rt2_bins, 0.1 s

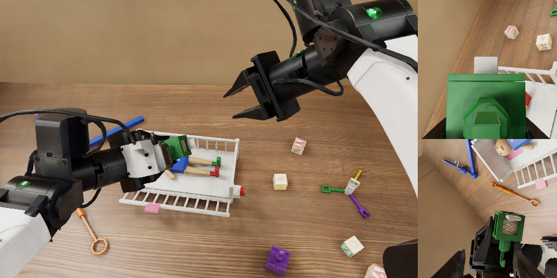R 366 -17 329, 14 74 -66, -67 -42 -61, 34. L 327 108 242, 58 -71 -41, -76 -29 -57, 39. Camera 7 -5 703, 60 6 -80, 5 -100 -4

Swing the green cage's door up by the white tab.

0 129 130 129 130 127 128 161 131 126 132 126 124 129 179
